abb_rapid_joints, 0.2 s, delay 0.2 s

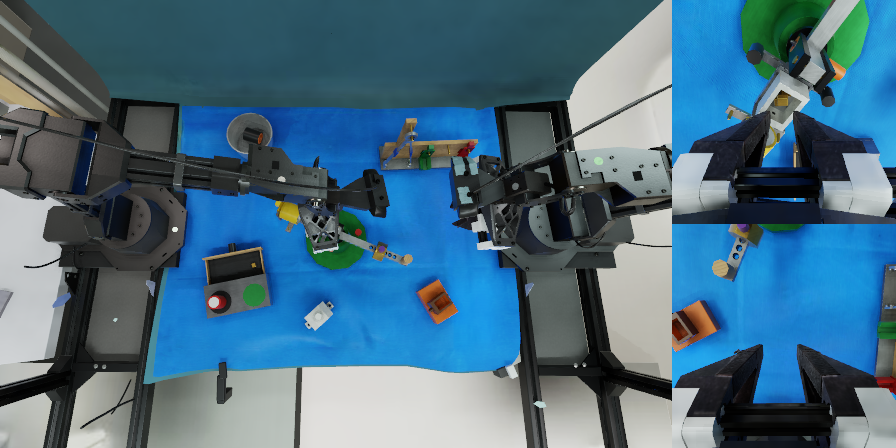R joints 3 -32 39 0 63 0, -13 -211 202, -1 34 -94, 100 5 0, 28. L joints -1 17 -1 0 75 -12, -6 45 128, 1 1 -100, -98 -18 -1, 19. Camera -167 21 772, 23 -2 -97, 0 -100 2
T_ROB_R: MoveAbsJ [3.0,-32.2,39.0,-0.2,62.6,0.3], vmax, fine, tool0;
T_ROB_R: g_MoveTo 28.0;
T_ROB_L: MoveAbsJ [-1.1,16.7,-1.2,0.4,75.5,-11.5], vmax, fine, tool0;
T_ROB_L: g_MoveTo 19.1;

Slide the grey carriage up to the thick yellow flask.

T_ROB_L: MoveAbsJ [0.5,15.4,-2.9,-2.1,76.4,6.3], vmax, fine, tool0;
T_ROB_L: g_MoveTo 19.9;
